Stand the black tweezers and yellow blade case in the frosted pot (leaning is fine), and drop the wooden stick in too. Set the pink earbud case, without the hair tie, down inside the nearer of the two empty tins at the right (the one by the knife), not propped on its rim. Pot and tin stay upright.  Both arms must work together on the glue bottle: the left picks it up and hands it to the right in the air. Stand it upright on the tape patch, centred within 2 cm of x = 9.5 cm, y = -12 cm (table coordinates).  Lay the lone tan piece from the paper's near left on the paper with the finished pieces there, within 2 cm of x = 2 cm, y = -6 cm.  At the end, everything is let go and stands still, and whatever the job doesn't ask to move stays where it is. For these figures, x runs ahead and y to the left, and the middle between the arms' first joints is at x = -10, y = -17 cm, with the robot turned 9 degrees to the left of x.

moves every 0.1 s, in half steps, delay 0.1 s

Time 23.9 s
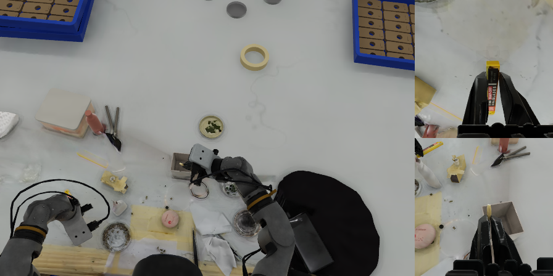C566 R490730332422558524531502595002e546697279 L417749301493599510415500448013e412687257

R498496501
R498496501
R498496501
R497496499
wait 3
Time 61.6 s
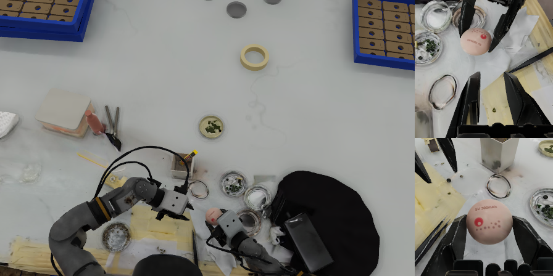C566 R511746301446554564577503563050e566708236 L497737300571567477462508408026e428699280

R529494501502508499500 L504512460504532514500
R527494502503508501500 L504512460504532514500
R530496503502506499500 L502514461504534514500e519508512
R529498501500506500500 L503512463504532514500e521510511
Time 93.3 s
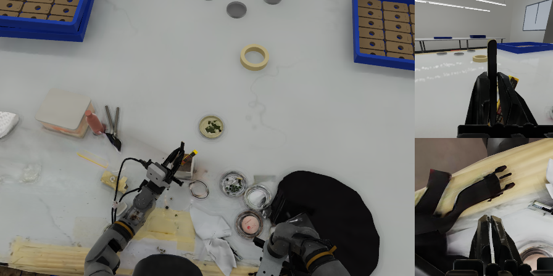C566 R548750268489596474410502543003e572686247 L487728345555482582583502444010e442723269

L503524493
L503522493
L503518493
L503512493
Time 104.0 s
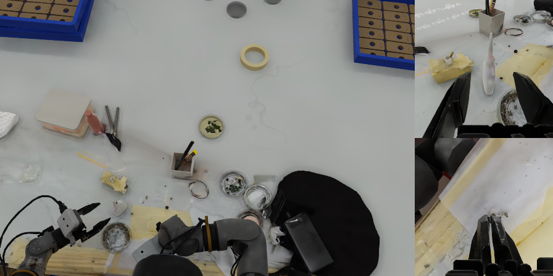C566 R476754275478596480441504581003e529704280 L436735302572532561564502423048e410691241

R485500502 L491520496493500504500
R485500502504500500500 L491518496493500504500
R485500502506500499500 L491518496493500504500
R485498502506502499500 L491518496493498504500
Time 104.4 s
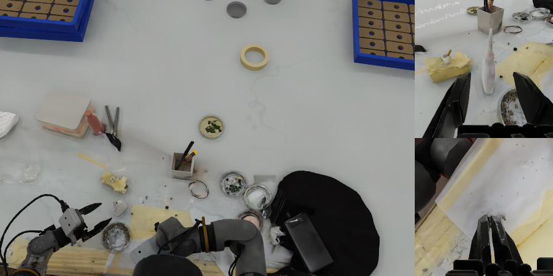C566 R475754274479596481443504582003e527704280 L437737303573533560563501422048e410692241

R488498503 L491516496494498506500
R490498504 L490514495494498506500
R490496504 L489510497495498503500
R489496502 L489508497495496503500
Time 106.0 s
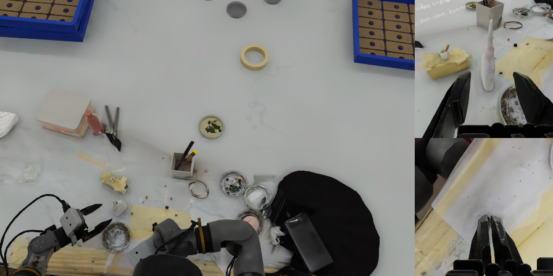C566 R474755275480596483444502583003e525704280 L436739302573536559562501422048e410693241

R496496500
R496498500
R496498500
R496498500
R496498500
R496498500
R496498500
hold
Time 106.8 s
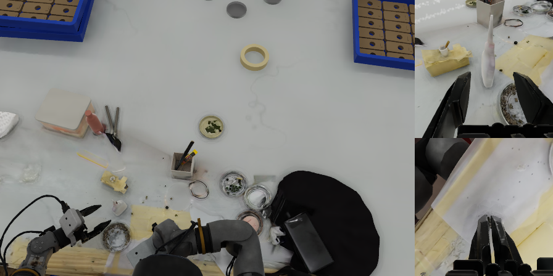C566 R473755275479597484443502582003e525704280 L436739302572537558563500422048e410693241

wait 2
R500502500
R500504500
R500508500
R499510498
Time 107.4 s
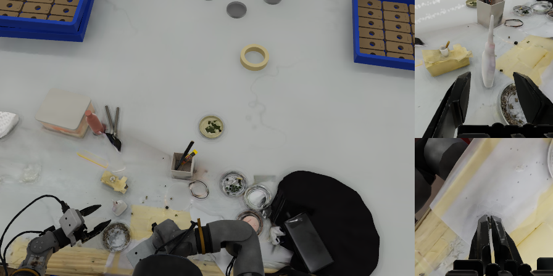C566 R473755275479597484444501583003e525704280 L436739302572537559563500422048e410693241

R501510497
R501510497
R501510497
R502512499
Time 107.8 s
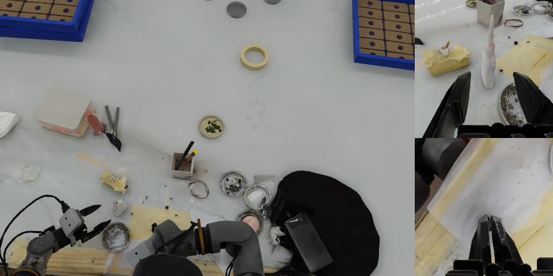C566 R473756275479596484444501583003e525705279 L436739302572537559563500422048e410693241

R501510497
R501510497
R501510497
R501508497
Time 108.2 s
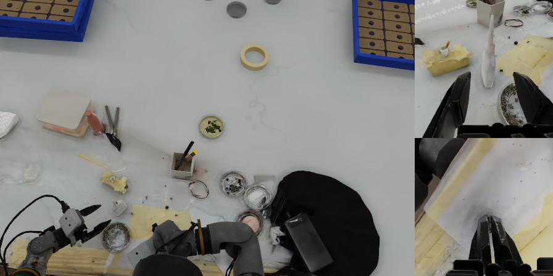C566 R473757275479597485444501583003e525706279 L436739302572537559563500422048e410693241

R500500500
hold
R502498499
hold
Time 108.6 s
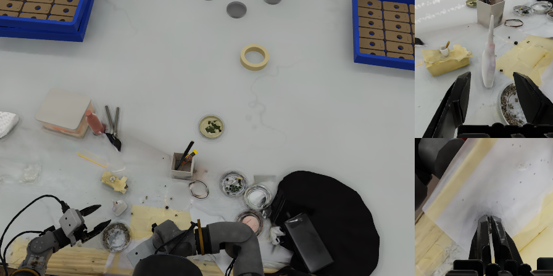C566 R473758275479597485443501582003e525706279 L436739302572537559563500422048e410693241

hold
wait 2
R500500500500500500505 L508504509
L517508516
L518512515
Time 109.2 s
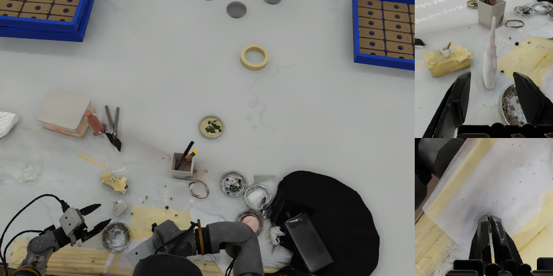C566 R473757275479597485443500582003e525706279 L436739303572536560564501423048e411693241

L521520508
L523520511
L523518511
L525518510
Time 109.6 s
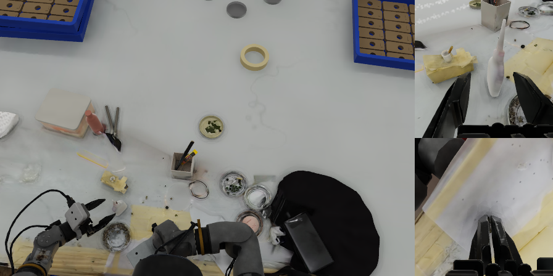C566 R473757275479597485443500582003e525706279 L438741307571536560564501423048e411696243

L525518513
L523516511
R500500500500500500514 L517512501498504501495
R499500498500500500511 L510508496498504501495
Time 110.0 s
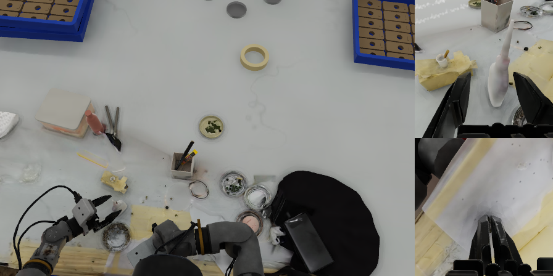C566 R473757275479597485443501582005e525706279 L441743309571537560564501423047e412699244

R500500500500500500506 L507504496500502500490
L508504498500502500490
L506502499500502500490
L508502498499504498490
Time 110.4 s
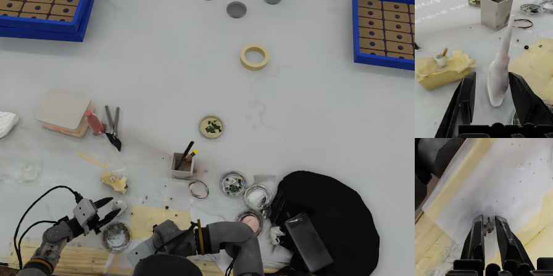C566 R473757275479597485444501583013e525706279 L441743309571537560564501423034e412699245

L508502498499502498490
L506502499500502500490
L507502496500502500490
L507502496500504500490
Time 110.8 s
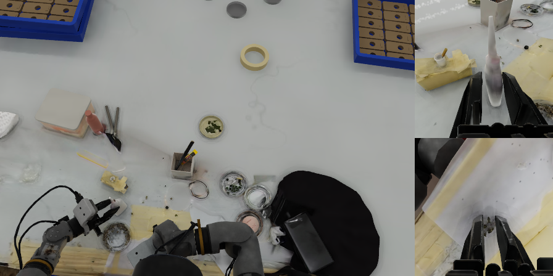C566 R473757275479597485444501583013e525706279 L442743309571537560564501423020e412699245

L507502496500504500491
L507502496500504500492
L506502499500502500495
L506502499500502500495
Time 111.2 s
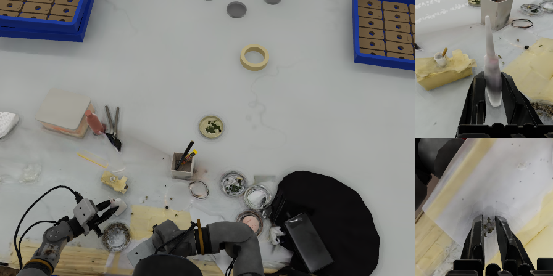C566 R473757275479597485443501582013e525706279 L441743309571537560564501423016e412699245

R511480503494506509500 L522480494498520501505
R522462505489512516500 L539458490497536502500
R524456504488512519500 L543458490497536502500
R516462499491508515500 L536468494499524498500
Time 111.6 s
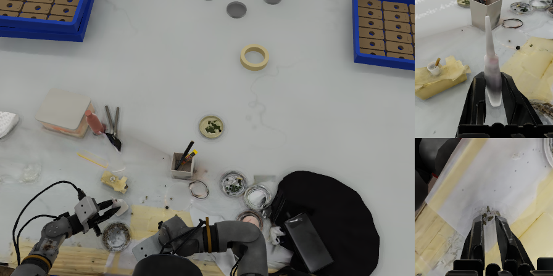C566 R476754277473595484448500585013e530705279 L444740309576540551555501416016e411696246

R513468499492506514500 L530480496501518497500
R518472503491506512500 L528480497502516499500
R517472501491506512500 L526482496500516500500
R515472502493506511500 L526484493498518501500
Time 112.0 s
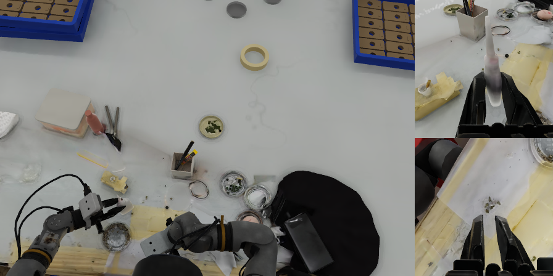C566 R479749278465592481452500588013e537705278 L449736308581540543546501411016e411694248

R515472502493506511500 L526484493500516500500
R518472506493506511509 L525488491501516502500
R519474505494508513509 L524490493501514502500
R519474505494508513506 L522490494501512502500
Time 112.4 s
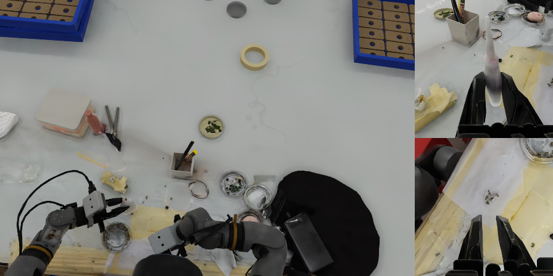C566 R483745279459589480456500590018e543704276 L452734308584540537540501408016e411693249

R519474505494508513500 L520492495500512500500
R519474507494508513500 L522492494500512500500
R520474506493508511500 L520492495500512500500
R518478506495506510500 L518494491500510500500
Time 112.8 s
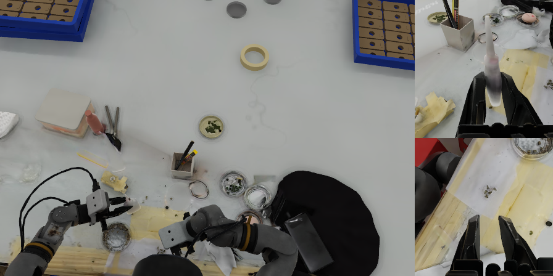C566 R487742281452586480462500592022e549704273 L455733307586540532535501406016e411693251

R515480505495506510509 L525492491500514500500
R515482505495506510509 L532490492501518502500
R516482507495508510505 L539490490501520502500
R517482508496508512500 L539492488500520500500
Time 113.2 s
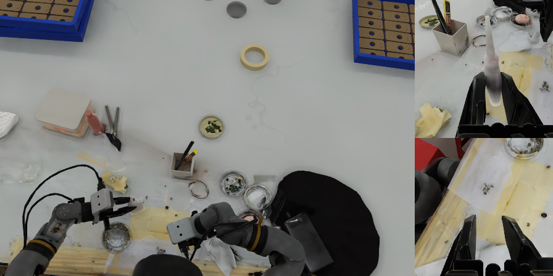C566 R490739282447582480466501594030e553704271 L458731307587541527529501404016e411693252

R517482508496508512500 L541492486499520498500
R517482508497508511500 L539492488500520500500
R517484508496510509510 L540496485500520500500
R517486508496510509510 L540498485502518499500
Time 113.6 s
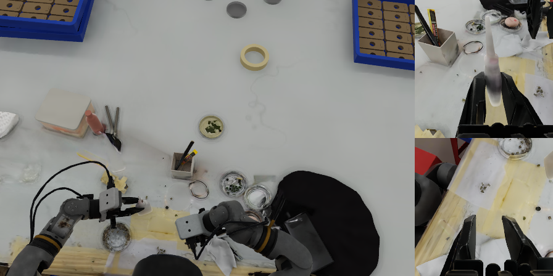C566 R493736284441579482471500596032e557704267 L464730306590541518520501402016e412695254

R515486509496510512506 L541498486501518497500
R515486509496510512500 L541498486502518499500
R516488511496510512500 L541498486502518499500
R516488511496510509500 L540498485500518500500
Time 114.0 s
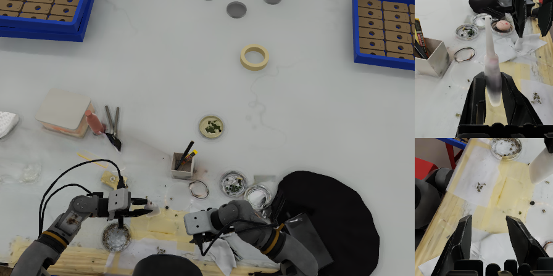C566 R495734286435575485477501597039e559704264 L470730304591540511511501401016e413697256

R516488511496510509500 L537496487500516500500
R516490511497512511507 L537498487502514499500
R516492511496514512507 L538500486502514499500
R516494514497516514500 L541500486502514499500
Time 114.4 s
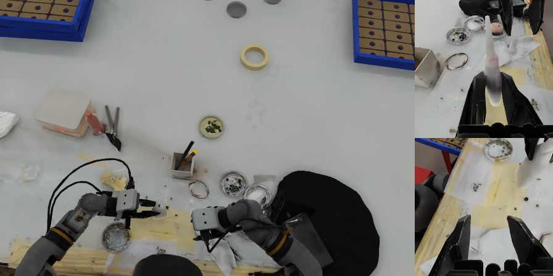C566 R498733288431571487484501599044e561704261 L476730302592539504504500400016e415700259

R517492516497516514500 L540500489502514499500
R518492517498516513500 L540500489502514499500e516526514
R513496518499516514500 L538500489503512498500
R510500517499518514500e500518474 L534498491503510498500
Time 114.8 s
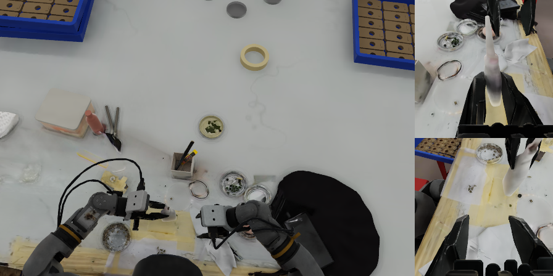C566 R501732290425566493492502600046e563705257 L482731301592539498498499400016e417703261

R509502515499518514500 L531494493506510499500
R508500516500518512500 L531494493504510500500
R509502515502516508500 L527496490504508500500
R504502510501510506500 L525496491503508498500
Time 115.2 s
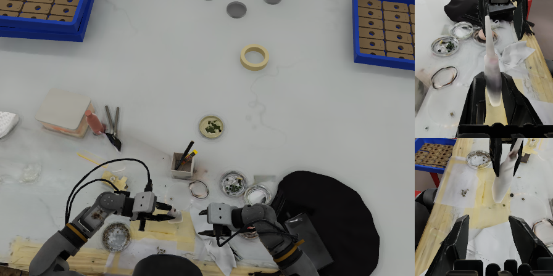C566 R502733292420559500502503600046e563708253 L486731300592538495495499400016e418705263

R503502505500506504500 L525496491503508498500
R499502503 L526496493503506498500
R501502502499504503500 L522496494504506500500
R500502500 L522494494503506498500
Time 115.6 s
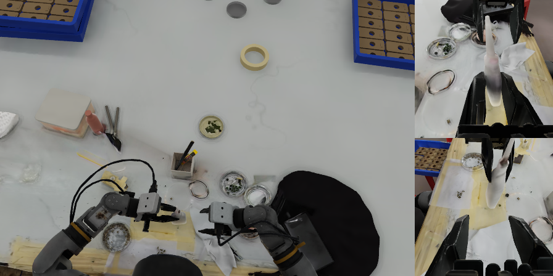C566 R502733293418557503506502600046e563709252 L489732299592538493493499400016e419706264

R500502500498504501500 L522492494503506498500
L520492495503506498500
R499504498498504501500 L520492495504506500500
L520494495504506500500
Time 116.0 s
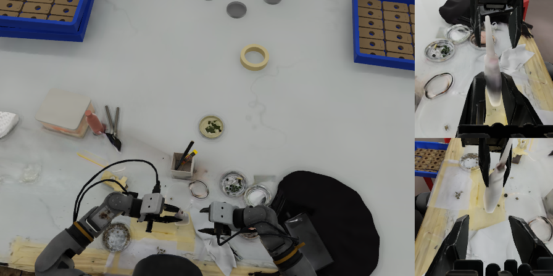C566 R502733294418557505507502600046e562709252 L491732299592538492492499400016e420707264

R501502497499504503500 L519494493503506498500
R502502499 L519492493505506497500
R499502498 L517492494505506497500
L517492494506506499500
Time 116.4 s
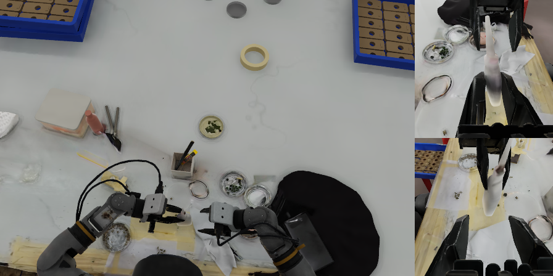C566 R502734294418556506509502600046e562709251 L492732299592538492492499400016e421708265

R499502498499502503500 L517492494503506498500
L519492493503508498500
R500502500499504503500 L520492495503508498500
L518492496506506499500
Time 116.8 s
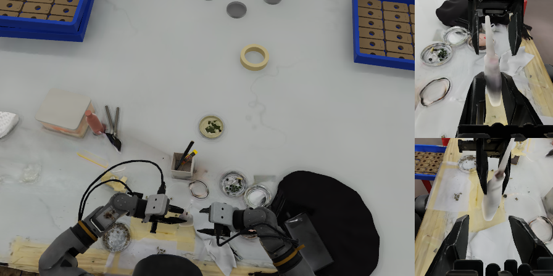C566 R501734294417555507510502600046e562710251 L494732298592537491491499400016e421708266

L514494496504504500500
L511494495504504500500
L510492494503506498500
L511490495505506497500
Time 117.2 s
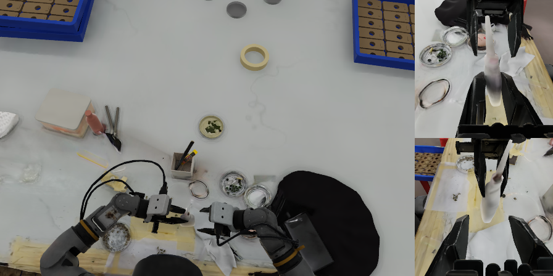C566 R501734294417555508511502599046e562710250 L495732298592538491490499400016e422709266

L510490496505506497500
L510492496505504497500
L510492496505504497500
L510492496503504498500
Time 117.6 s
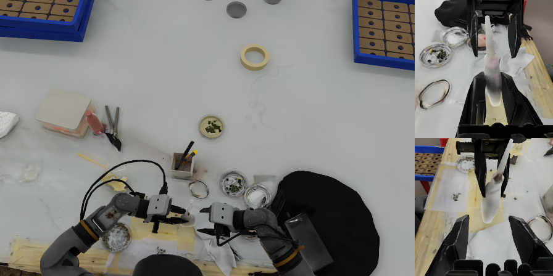C566 R501734294417555508511502599046e562710250 L495732298592538491490499400016e422709266

L510492496503504498500
L510492496503504498500
L510492496503504498500
L510492496503504498500
L510492496503504498500
L508492498504504500500
L505494497
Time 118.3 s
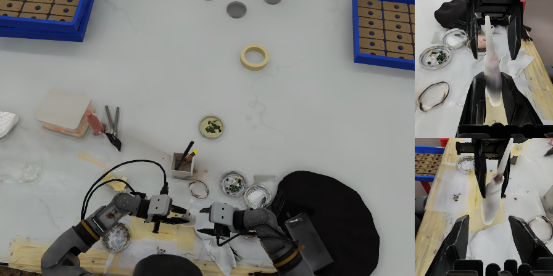C566 R501734294417555508511502599046e562710250 L496732298592537490489500401016e422709266

L503498498
hold
hold
hold
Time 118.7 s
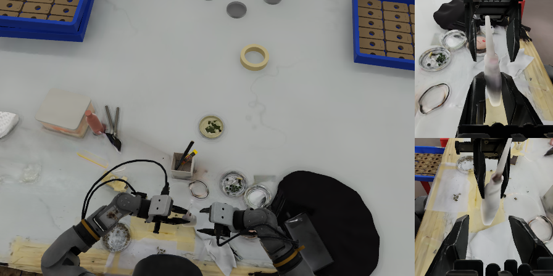C566 R501734294417555508511502599046e562710250 L496731298592537490489500401016e422709267

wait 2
R493504500
R487510501
R482512502
R482514502
R488514503
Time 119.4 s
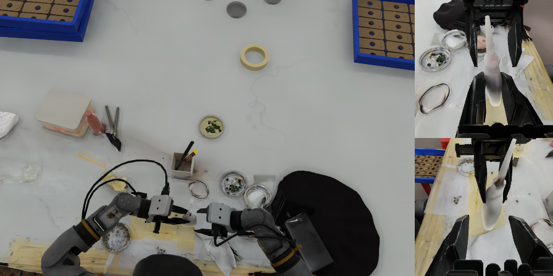C566 R499734294416554508511503599046e561711251 L496731298592538490488501401016e422709267

R488514503
R490512504
R489510502
R492510502
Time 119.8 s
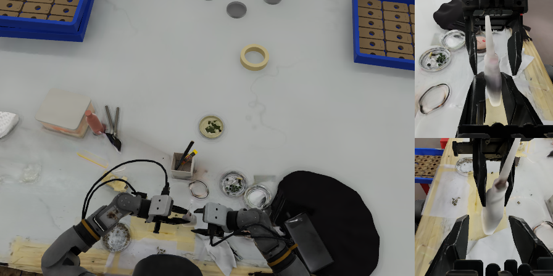C566 R497736294416554508511503599046e560712251 L496731298592538490488501401016e422709267

R492510502
R492510502
R491508501
R489508502
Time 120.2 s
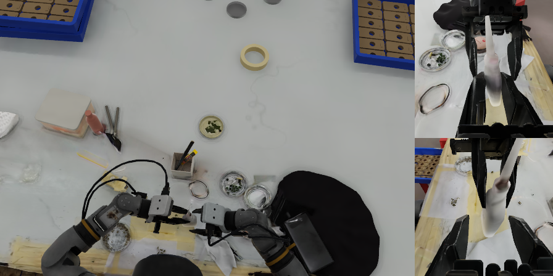C566 R496737294416554508511503599046e559713252 L496731298592538489488501401016e422709267

R492508502
R492508502
R492508502
R489508502
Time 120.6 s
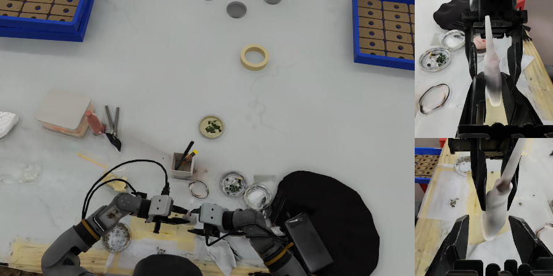C566 R495738294416554508511503599046e558713252 L496731298592538489488501401016e422709267

R491508501
R492508502
R492508502
R494506501501498497495
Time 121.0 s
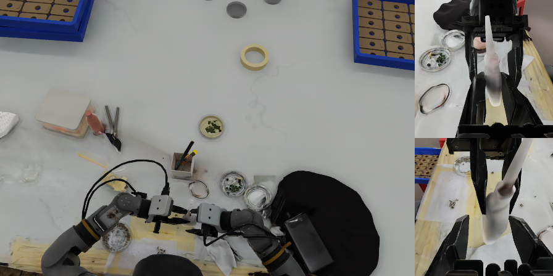C566 R493739294416554508511503599046e558714253 L496731298592538489488501401016e422709267

R496504500501498497495
R498504501501498497490
R498504501502498499490
R497502499502498499490
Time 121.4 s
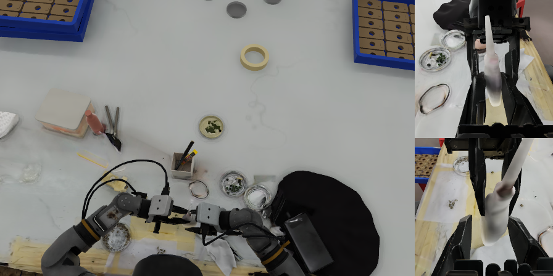C566 R493739295417555508511504599037e557714253 L496731298592538489488501401016e422709267

R497500499502498499490
R497502499502498499490
R497502499502498499490
R497502499502498499490
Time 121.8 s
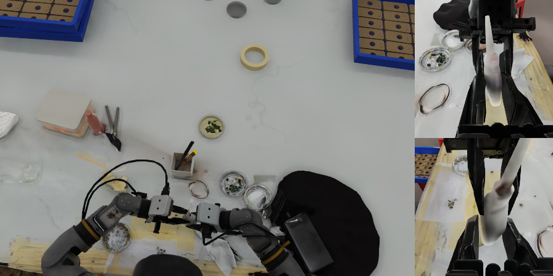C566 R493739295417555508512503599022e557714253 L496731297592538489488501401016e422709267

R497502499502498499490
R497502499502498499492
R497500499502498499493
R497500499502498499495
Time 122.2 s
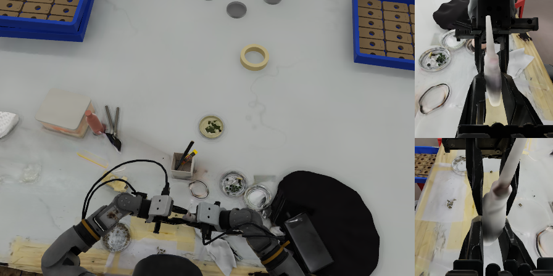C566 R493739295417555508512503599015e557714253 L496731297592538489488501401016e422709267

R499500498500500500493
R498500497500500500505
hold
hold
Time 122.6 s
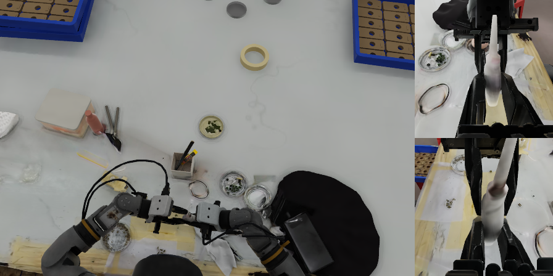C566 R493739295417555509512502599013e557714253 L496731297592538489488501401016e422709267

hold
hold
hold
hold
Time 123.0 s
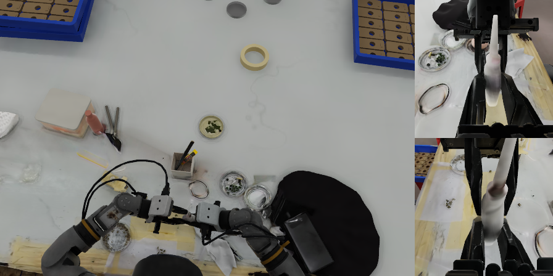C566 R493740295417555509512502599013e557714253 L496731297592538489488501401016e422709267

hold
L500498500499500498526
L498498501499500498526
L498500501500500500517
R504500507
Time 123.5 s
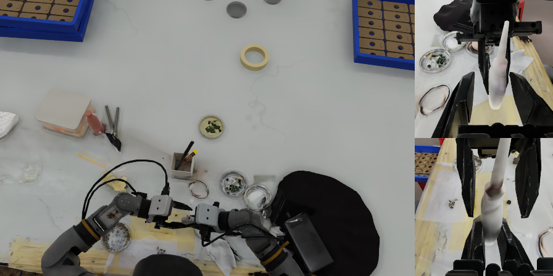C566 R493740294417555508511502599012e557714253 L496731297592537490488501401040e422709267

R501500506
R503500505
R503500505500502500505
R501502502 L488496500
